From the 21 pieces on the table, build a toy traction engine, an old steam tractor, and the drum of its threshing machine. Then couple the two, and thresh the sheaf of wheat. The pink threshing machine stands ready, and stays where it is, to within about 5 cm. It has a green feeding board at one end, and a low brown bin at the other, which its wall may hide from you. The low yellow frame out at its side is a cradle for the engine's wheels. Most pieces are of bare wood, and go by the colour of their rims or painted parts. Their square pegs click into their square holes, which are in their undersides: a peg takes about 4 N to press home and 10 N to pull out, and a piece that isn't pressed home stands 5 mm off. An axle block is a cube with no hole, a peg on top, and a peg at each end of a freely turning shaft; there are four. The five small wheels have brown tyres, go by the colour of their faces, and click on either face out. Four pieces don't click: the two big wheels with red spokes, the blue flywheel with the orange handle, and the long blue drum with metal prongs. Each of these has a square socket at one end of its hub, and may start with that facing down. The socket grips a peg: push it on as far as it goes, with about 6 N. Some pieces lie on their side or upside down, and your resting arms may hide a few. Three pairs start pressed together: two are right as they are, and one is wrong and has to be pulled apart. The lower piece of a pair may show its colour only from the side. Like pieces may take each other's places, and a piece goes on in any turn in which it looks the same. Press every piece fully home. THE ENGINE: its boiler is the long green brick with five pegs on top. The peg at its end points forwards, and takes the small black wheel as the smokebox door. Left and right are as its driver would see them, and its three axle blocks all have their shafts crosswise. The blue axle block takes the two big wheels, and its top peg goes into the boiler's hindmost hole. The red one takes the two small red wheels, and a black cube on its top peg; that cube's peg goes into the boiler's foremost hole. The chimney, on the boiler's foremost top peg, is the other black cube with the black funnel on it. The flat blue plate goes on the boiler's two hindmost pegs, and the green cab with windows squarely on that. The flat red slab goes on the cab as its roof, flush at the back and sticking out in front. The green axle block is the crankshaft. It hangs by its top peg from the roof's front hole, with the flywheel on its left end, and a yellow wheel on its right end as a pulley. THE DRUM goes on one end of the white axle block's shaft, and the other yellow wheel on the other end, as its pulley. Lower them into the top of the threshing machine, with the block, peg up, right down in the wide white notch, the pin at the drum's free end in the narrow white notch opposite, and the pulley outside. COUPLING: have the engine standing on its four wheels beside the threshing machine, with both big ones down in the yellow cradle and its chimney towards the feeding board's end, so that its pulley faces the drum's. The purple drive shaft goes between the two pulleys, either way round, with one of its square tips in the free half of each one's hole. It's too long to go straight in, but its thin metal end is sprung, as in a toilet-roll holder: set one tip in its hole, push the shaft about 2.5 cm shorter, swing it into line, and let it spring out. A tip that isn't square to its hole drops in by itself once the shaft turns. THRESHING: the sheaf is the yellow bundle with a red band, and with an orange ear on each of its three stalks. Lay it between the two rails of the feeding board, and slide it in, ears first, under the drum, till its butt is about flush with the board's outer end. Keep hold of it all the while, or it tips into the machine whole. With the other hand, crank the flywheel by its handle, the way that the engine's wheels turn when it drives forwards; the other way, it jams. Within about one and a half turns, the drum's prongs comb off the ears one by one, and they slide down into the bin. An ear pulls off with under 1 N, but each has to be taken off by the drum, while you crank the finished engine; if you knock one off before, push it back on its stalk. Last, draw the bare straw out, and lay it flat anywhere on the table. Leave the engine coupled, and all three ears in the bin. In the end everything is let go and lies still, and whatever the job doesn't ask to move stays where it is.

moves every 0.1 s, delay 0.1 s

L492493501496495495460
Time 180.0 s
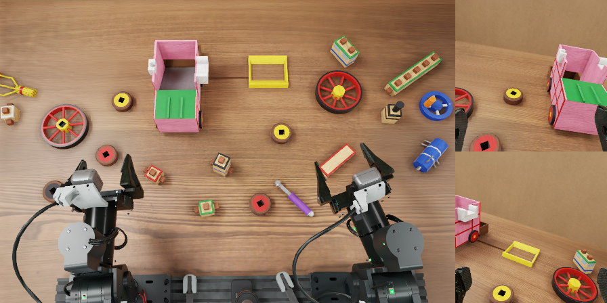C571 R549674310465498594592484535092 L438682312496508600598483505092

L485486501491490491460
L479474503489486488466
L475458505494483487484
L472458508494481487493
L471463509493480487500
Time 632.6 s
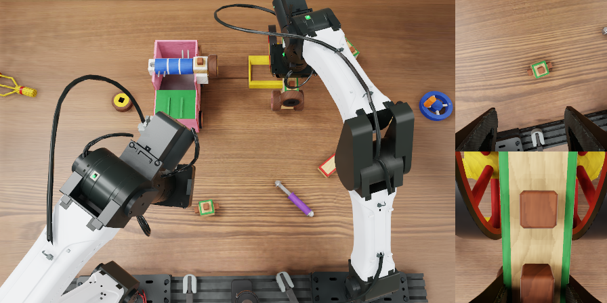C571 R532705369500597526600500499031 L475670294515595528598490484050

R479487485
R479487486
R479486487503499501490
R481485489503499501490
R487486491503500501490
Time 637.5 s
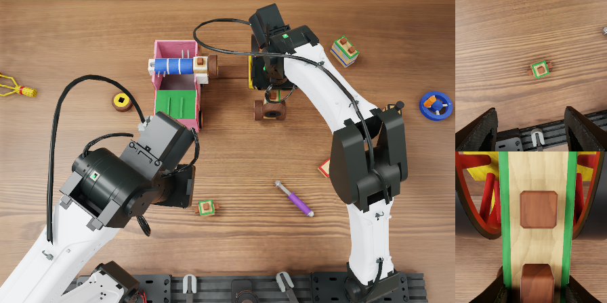C571 R523707364498596529600502499031 L475670294515595528598490484050

R502507499
R502507499
R502506499
R502504500
R501504500
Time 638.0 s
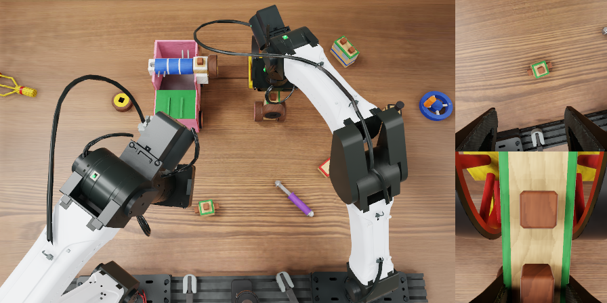C571 R523708364498596528600502498031 L475670294515595528598490484050

R501503500
R501503500
R501503500
R501503500
R501503500
R501503500
R501503500
R500503500
R501503500
R501503500
R500501500
R499499500
R499499500500500500523
R499499501500500500523
R499499500500500500519
R497499500
R496499499
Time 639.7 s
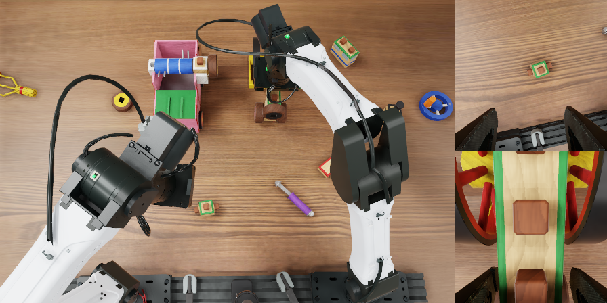C571 R524708364499596528600502497053 L475670294515595528598490484050

R495499499
R495491498
R495482496
R495475496
R495471496
R499459499502498502500
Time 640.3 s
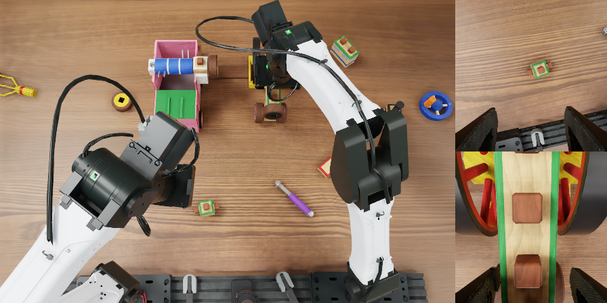C571 R524704363500597526600501497053 L475670294515595528598490484050

R504447502503496502500
R513450512504491504500
R522461519504488505500
R530474520502485505500
R519488513500486504500
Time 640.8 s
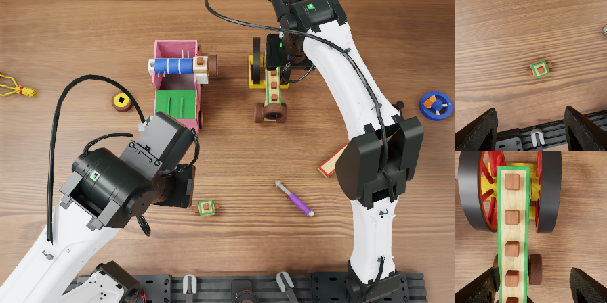C571 R531688367497596529600503501053 L475670294515595528598490484050

R516499512500483504500
R518502513500482505500
R523501516502480506500
R520499514502484505500
R519501513503483505500
